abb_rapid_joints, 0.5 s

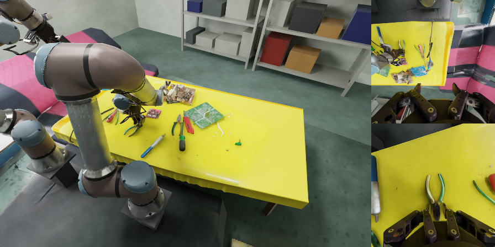R joints 110 -77 125 -138 -89 36, 384 5 18, 0 0 -100, 26 97 0, 38. L joints 71 -127 112 -103 -82 -16, 373 331 414, 48 -2 -87, 1 100 -2, 88. Camera -277 -577 823, 67 28 -69, 38 -92 0
T_ROB_R: MoveAbsJ [110.4,-76.6,124.6,-137.7,-89.4,36.1], vmax, fine, tool0;
T_ROB_R: g_MoveTo 38.3;
T_ROB_L: MoveAbsJ [71.0,-126.9,112.3,-102.9,-82.0,-16.0], vmax, fine, tool0;
T_ROB_L: g_MoveTo 87.6;

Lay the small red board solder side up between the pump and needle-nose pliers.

T_ROB_R: MoveAbsJ [108.1,-79.7,117.1,-126.9,-89.5,25.4], vmax, fine, tool0;
T_ROB_R: g_MoveTo 78.9;
